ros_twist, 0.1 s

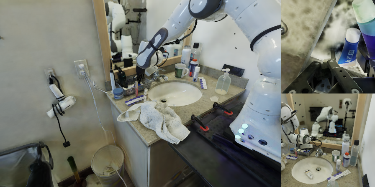R 724 118 16, 24 9 -97, -42 91 -2, 43. Camera -99 616 512, 72 -46 -52, -55 -84 -1

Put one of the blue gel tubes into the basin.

twist: {linear: {x: 0.014, y: 0.007, z: -0.011}, angular: {x: -0.01, y: -0.03, z: 0.07}}
gripper: {position: 0.039}
